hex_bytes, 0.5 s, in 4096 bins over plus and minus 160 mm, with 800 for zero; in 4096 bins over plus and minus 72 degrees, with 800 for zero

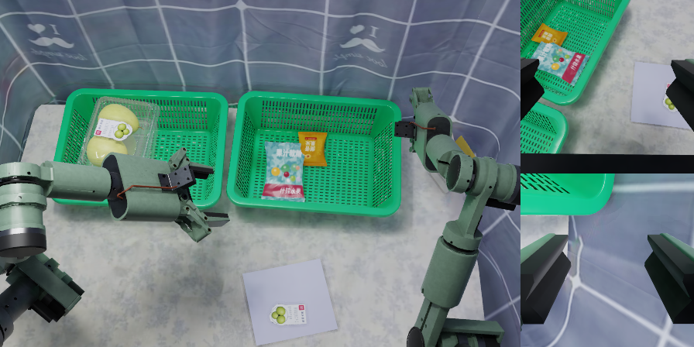R 301 1016 604, 5 70 71, -4 -71 70, 48. L -70 896 380, 68 70 22, 31 0 -95, 74. Camera 1180, 0 91 42, 100 0 0

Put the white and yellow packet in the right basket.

2BF427BED8EA689A26559800800800800800800018
